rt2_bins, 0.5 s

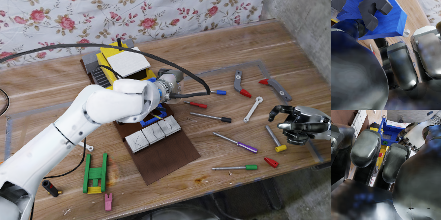R 353 -303 257, 18 92 36, -85 -4 53, 27, tips 52 -135 242, 53 -172 242, 48 -134 149, 70 -130 139, 78 -143 115. L 584 -42 203, 69 18 -70, 25 -97 -1, 9, tips -21 147 233, -22 163 233, -7 148 143, 14 148 139, 24 161 123. Camera 64 92 893, 54 -16 -83, -29 -96 0

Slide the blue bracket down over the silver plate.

0 128 128 128 128 128 128 174 128 128 128 128 128 128 128 128 128 128 128 128 128 128 128 130 126 118 129 127 124 255 128 128 128 128 128 128 128 128 128 128 128 128 128 128 128
